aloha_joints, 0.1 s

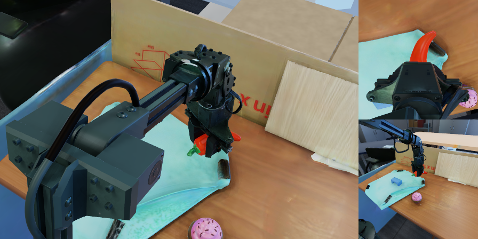R joints 4 16 7 -1 66 24, 342 25 69, 0 1 -100, -33 -94 -1, 25. Camera 3 -141 569, 54 35 -76, 54 -84 0
[0.077, 0.279, 0.123, -0.017, 1.151, 0.421, 0.50]

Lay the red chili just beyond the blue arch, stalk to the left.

[0.137, 0.299, 0.126, -0.020, 1.134, 0.633, 0.30]
